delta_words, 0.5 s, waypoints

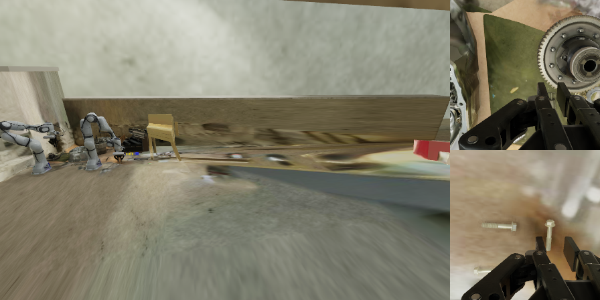R -1469 1201 2656, -9 99 9, -94 -6 -32, 27. L -2390 1015 2754, 0 100 0, -98 0 -19, 17. Camera 1229, 0 36 93, 100 0 0

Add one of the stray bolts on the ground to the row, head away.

R down 14 tipnear 1 close 1 L right 0 tipaway 0 open 1
